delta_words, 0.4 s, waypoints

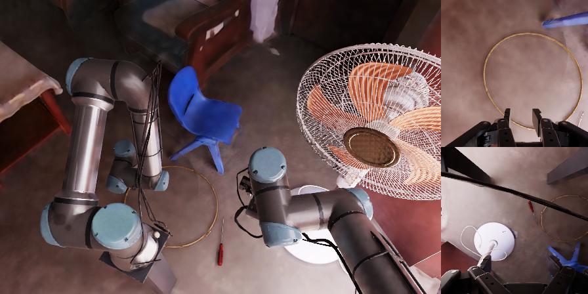R 130 856 374, 12 98 18, -89 2 45, 88. L -362 1317 651, 2 100 1, 96 -2 27, 38. Camera 1676, 0 84 54, 100 0 0

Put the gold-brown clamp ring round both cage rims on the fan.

R right 81 up 146 near 22 tipaway 13 cw 4 tipright 6 L left 4 up 8 near 9 cw 3 tipleft 1 close 1
